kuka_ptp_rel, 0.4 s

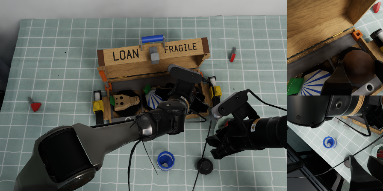R joints 22 59 -41 25 58 -31, 176 -149 165, 19 45 -87, 62 -74 -25, 23. L joints -60 121 -80 50 29 -79, 335 -99 58, 59 -26 -76, -39 -92 0, 58. Camera 3 0 849, 38 3 -93, 0 -100 -3

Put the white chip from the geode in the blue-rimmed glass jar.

R: GRIP(21.8)
L: PTP_REL {A1 -0.41, A2 1.78, A3 0.47, A4 1.97, A5 -0.44, A6 -2.67}
L: GRIP(53.9)
